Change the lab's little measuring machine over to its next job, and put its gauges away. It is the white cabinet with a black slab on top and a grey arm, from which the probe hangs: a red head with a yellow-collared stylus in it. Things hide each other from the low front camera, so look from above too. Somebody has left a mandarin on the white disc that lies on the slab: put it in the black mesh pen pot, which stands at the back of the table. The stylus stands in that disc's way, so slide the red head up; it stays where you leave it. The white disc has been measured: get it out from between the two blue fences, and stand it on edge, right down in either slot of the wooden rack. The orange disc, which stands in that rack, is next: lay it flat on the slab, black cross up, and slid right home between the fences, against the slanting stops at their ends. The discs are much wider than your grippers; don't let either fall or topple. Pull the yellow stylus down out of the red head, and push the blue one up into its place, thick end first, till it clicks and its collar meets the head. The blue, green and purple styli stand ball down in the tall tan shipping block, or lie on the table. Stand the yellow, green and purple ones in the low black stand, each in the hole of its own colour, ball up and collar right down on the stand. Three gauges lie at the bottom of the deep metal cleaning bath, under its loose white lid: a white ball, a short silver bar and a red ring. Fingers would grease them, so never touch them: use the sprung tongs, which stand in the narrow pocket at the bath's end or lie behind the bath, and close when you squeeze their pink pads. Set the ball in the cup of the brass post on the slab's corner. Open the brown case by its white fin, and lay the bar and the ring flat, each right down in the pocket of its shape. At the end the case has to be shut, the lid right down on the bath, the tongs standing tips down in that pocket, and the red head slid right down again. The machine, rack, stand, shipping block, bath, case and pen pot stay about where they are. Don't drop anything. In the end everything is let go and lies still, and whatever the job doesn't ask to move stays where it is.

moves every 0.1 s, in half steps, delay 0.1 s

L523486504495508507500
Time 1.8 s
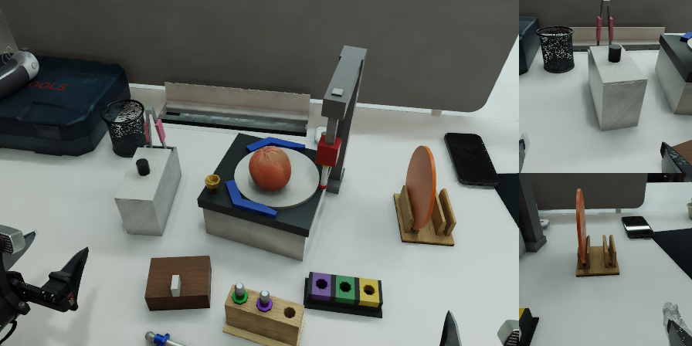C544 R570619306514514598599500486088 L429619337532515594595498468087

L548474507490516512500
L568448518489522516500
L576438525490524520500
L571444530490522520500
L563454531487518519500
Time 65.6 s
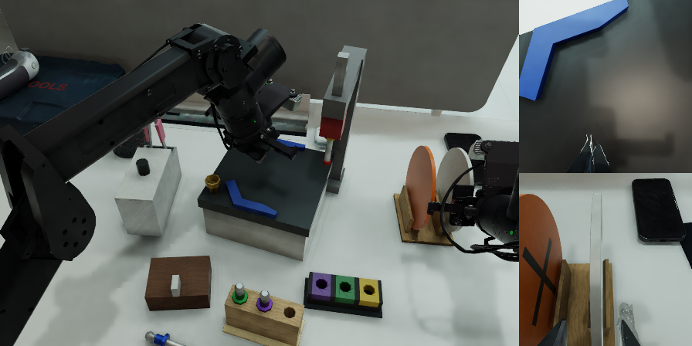C544 R583618357507555583600500492029 L502619379525593528576499435000

R454474480506502501500
R456500492506504499500
R465514496506504499500
R475504498508504499500
R484502501506502499500
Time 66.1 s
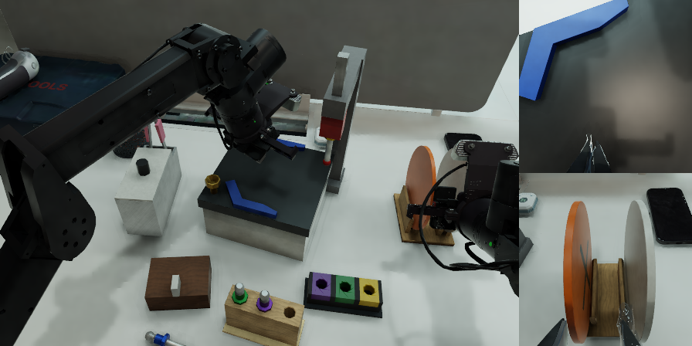C544 R573616355506551586600501492029 L502619379525593528576499435000

R490506502
R492512499
R492516499
R492518499500500498500
R492518499
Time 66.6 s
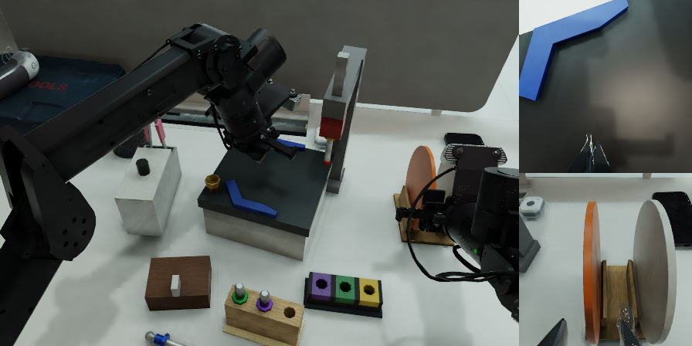C544 R570617355506549587600501493029 L502619379525593528576499435000

R494512499
R498508500
R502504500
R502506500
R502506500
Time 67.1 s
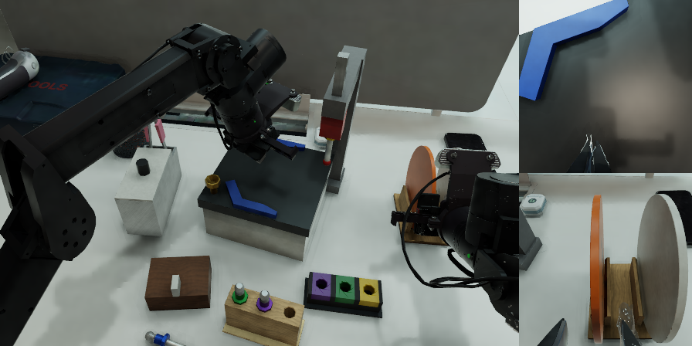C544 R569618355506548587600501493029 L502619379525593528576499435000

R502506500
R502506500
R502506500
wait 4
R502506510
R501510518
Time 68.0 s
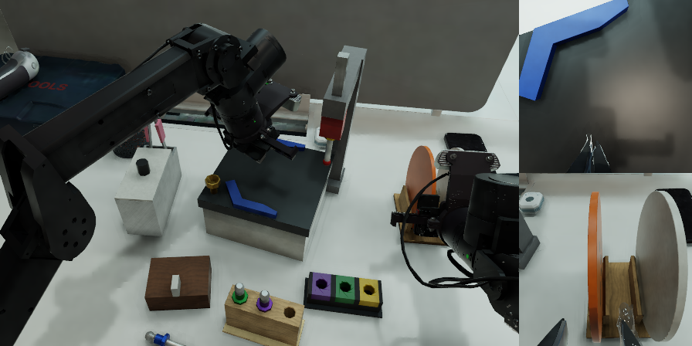C544 R569619355506549587600501492029 L502619379525593528576499435000

R501506516
R503498518
R504500520
R503502518500500498500
R502500512
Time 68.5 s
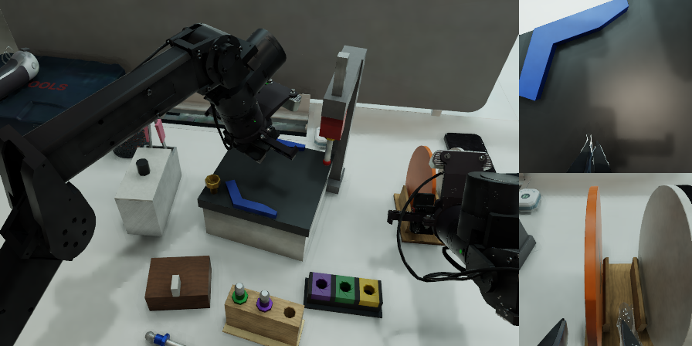C544 R569623359506550586600500492029 L502619379525593528576499435000

R502498510
R502504512
R501504514
R501500516
R502496512
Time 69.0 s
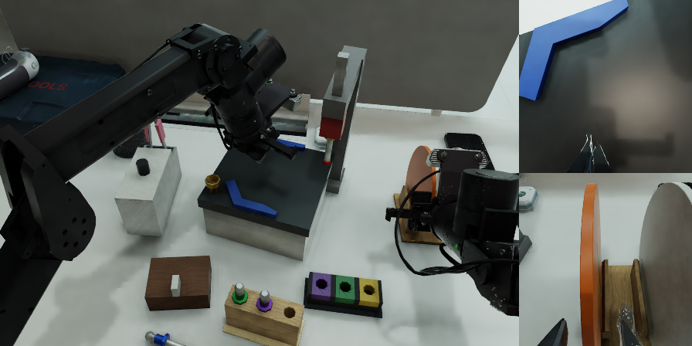C544 R570624361507551586600500492029 L502619379525593528576499435000

R501494506
R501494504
R501494504
R500494502
R500494502
R500494502
R500494502
R500494502
R500494502
R500496502
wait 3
R500498500502500500470
R500498500502500500470
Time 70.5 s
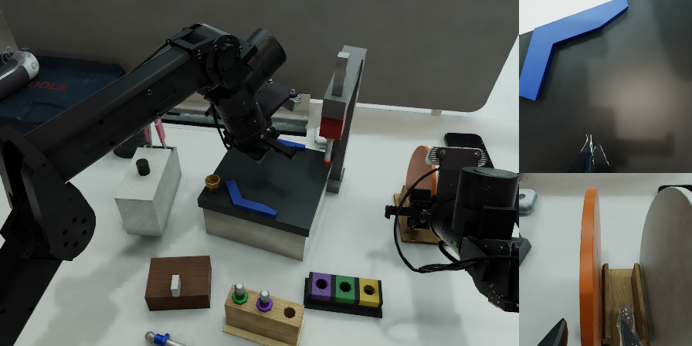C544 R570624362507550586600500492016 L502619379525593528576499435000

R500498500500500500484
hold
R500502498500500500495
R500502498500500500495
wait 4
R500482500
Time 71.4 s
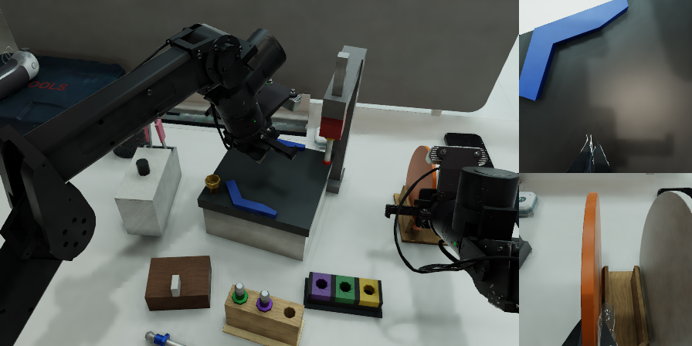C544 R570623362507549587600500492005 L502619379525593528576499435000

R500462498
R500448500
R500440502
R500440502
R500440498
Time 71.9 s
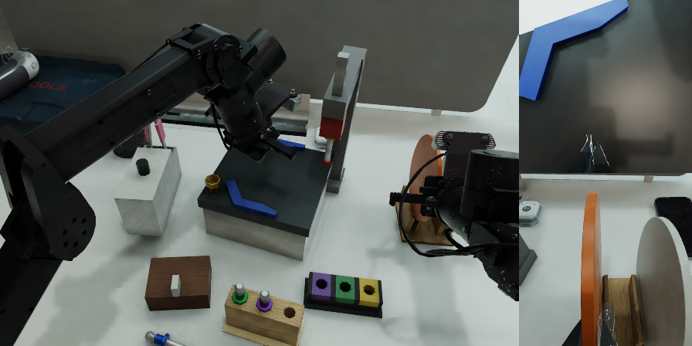C544 R570616362507550586600500492005 L502619379525593528576499435000

R494462491508490486495
R491484483516482475495
R487500482519476470495
R485496486520474468495
R486486490524474467495
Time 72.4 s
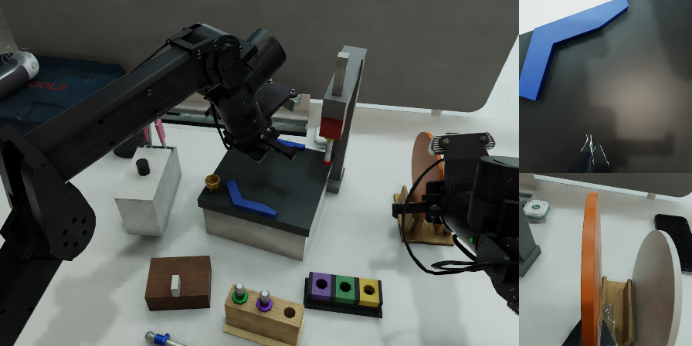C544 R568613358504545589599487502005 L502619379525593528576499435000

R488486490524474467495
R488488490525472469495
R486488490525472469495
R486486490525470469495
R486486490524470467495
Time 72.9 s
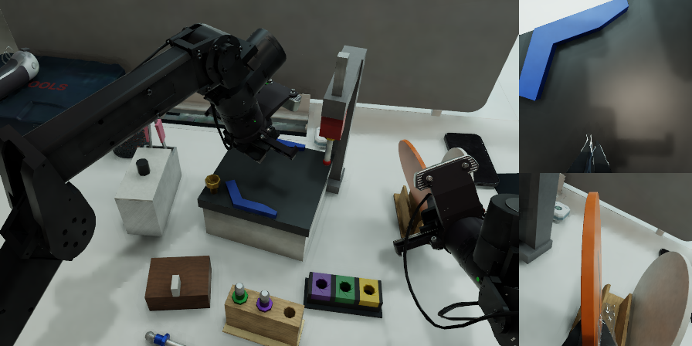C544 R565615354492531595590461520005 L502619379525593528576499435000

R484488493522470467495
R486492492523470469495
R484494493523470469495
R484494493523468469495
R484494493523470469495
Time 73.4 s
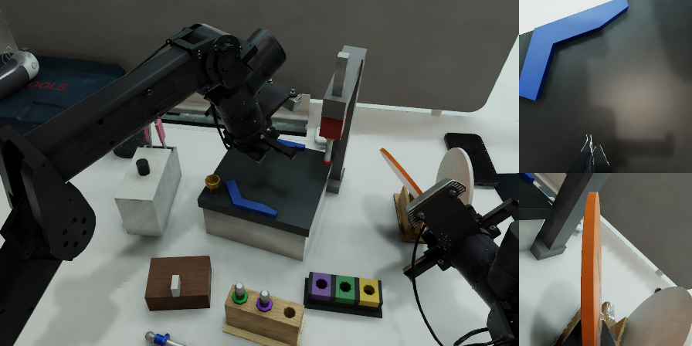C544 R562615352476521595572438531005 L502619379525593528576499435000

R484496491523468471495
R484496493523468471495
R484496493523468471495
R484496491523470471495
R484496491523470471495
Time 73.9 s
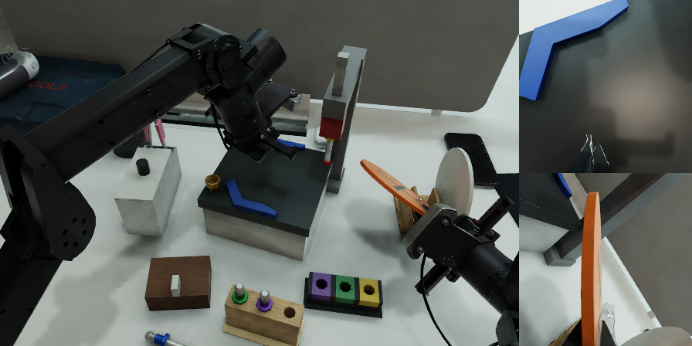C544 R560617349459514590550421535005 L502619379525593528576499435000

R484496491525468471495
R484498493525468471495
R484498491525470473495
R484498491525470473495
R484498489525470473495
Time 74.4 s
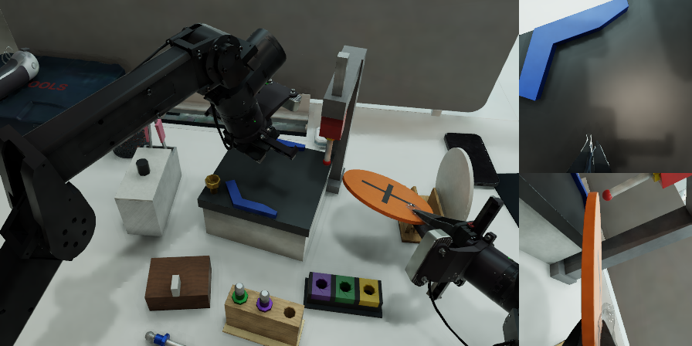C544 R557617348441509580525407529005 L502619379525593528576499435000

R486500488527472473495
R486504488527472473495
R486504488528472475495
R490502492517482483495
R490502490517484483495
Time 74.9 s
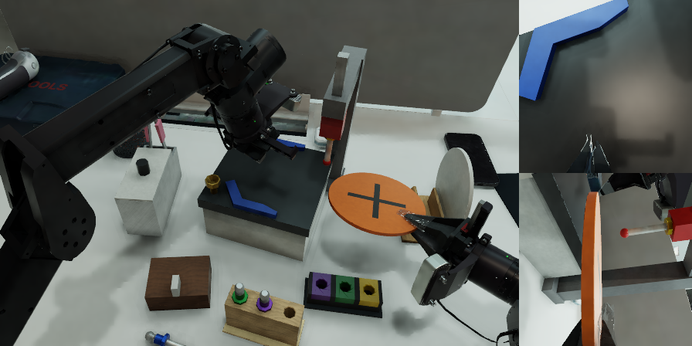C544 R554618345428507569502401513005 L502619379525593528576499435000

R488504490519482480495
R490502492516484485495
R495504495507490495495
R499504496
hold
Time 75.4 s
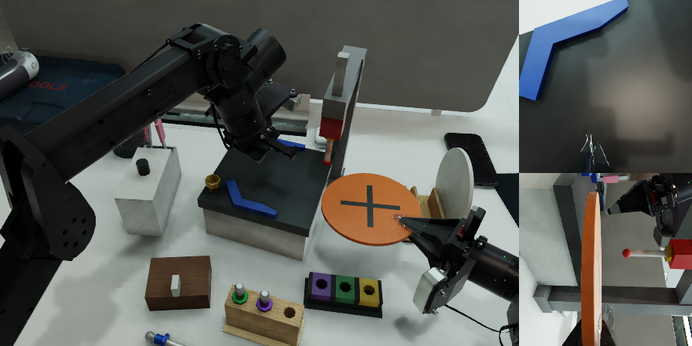C544 R552618344424507564493400503005 L502619379525593528576499435000

hold
hold
hold
hold
hold
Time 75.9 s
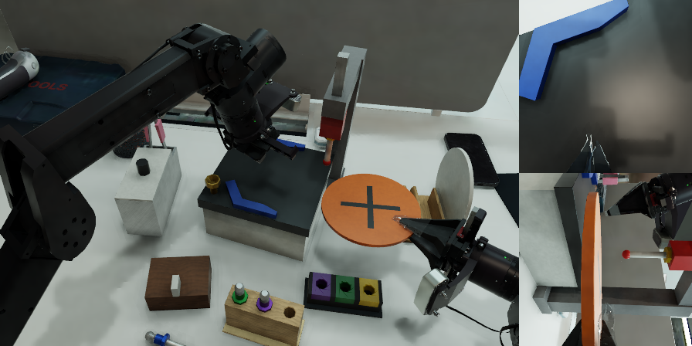C544 R552618344423507563493400503005 L502619379525593528576499435000

hold
hold
R486500513
R474500523
R465500531
R465498533
